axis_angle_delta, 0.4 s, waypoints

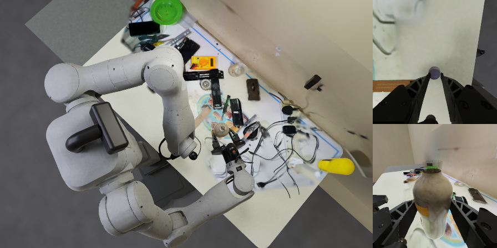R 404 -99 132, 16 93 -34, 99 -17 0, 58. L 220 -94 23, 1 -1 -100, -94 -35 0, 29. Camera 201 -157 1110, 8 15 -99, 89 -45 0

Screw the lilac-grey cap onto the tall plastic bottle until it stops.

right position: 0.1 0.1 0.0; rotation: 0.93 -0.27 0.26 0.2; gripper: 1.8
left position: -0.2 0.1 0.4; rotation: 0.74 0.66 -0.14 0.3; gripper: 2.4
